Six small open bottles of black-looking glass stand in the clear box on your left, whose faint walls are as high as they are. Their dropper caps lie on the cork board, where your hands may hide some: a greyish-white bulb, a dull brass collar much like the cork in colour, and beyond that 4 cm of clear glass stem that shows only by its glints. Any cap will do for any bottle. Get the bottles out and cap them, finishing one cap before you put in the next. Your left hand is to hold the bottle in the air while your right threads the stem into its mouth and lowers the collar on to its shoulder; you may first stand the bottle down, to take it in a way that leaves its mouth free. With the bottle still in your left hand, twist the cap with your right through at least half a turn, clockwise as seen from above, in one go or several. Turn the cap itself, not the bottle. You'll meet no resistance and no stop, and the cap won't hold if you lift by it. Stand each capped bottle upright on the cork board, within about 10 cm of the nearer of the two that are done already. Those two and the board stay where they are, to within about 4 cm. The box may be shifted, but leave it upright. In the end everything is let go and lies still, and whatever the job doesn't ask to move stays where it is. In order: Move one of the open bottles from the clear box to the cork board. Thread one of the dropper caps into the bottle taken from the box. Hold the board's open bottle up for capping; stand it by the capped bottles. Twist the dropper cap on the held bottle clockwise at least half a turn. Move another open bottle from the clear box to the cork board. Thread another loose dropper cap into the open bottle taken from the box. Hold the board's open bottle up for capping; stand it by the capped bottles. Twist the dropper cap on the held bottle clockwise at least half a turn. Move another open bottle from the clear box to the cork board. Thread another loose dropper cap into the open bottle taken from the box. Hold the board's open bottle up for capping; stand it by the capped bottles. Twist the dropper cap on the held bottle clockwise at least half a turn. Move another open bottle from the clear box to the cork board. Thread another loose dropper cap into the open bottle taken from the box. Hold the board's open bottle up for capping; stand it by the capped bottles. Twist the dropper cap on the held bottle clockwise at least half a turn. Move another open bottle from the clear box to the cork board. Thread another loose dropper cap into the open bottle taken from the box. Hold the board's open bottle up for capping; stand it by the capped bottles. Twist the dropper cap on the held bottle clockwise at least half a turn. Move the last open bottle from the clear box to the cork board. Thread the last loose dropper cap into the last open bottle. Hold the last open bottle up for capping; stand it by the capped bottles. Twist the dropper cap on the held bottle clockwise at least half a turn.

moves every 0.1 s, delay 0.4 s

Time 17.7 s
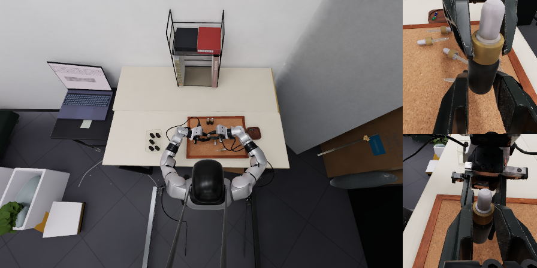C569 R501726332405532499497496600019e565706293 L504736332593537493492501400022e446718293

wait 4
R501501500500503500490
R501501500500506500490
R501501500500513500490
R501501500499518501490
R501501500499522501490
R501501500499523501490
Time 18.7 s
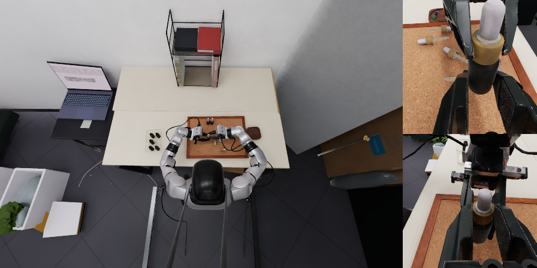C569 R501726332405533500498495600019e566706292 L504736332592537493492501400022e446718293

R501501499499524501490
R502500500499524500490
R502500500499524500490
R502501500499524500490
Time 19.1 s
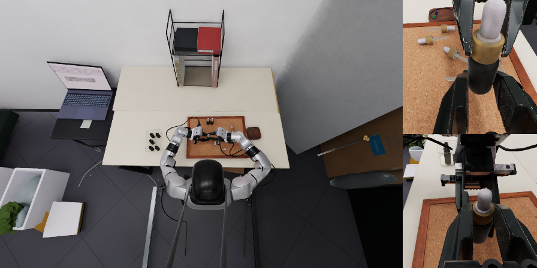C569 R500726333407531521520494598019e570707287 L504736332592538493492501400022e446718293

R502501499499524501490
R503501500499524501490
R503500499499524500490
R503501499499524500490
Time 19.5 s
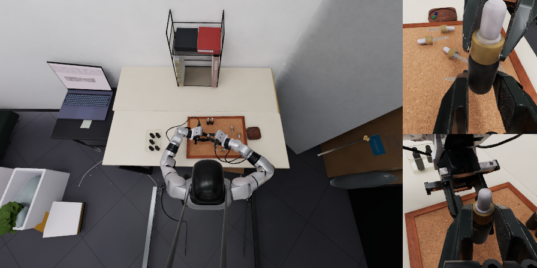C569 R500726333417530547548494588019e573709282 L504736332592538493492501400022e446718293

R503501499499524500490e482524502
R503502498499524500490e477526503
R504502498499522500490
R504502498499520499490
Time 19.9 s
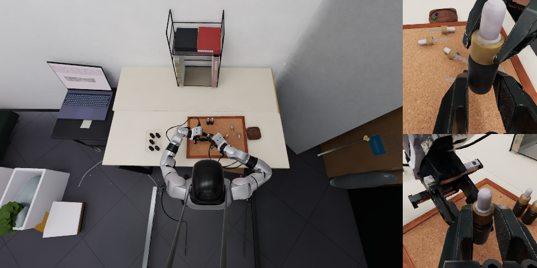C569 R500726334435529570572495569019e571713281 L504736332593537493492501400022e446718293

R503502498499513500490
R502502498500508499490
R502502498500503500523
R501502498499500499523
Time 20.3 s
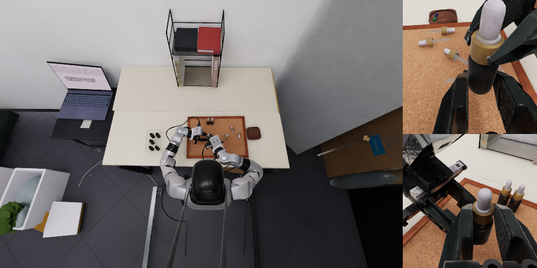C569 R501725335457529586589496546019e564721283 L504736332593537493492501400022e446718293

R501501499499493499518 L499502501
R501499500499488500500 L498502501
R501497501499482500500 L498502501
R498496501499478501500 L498502500
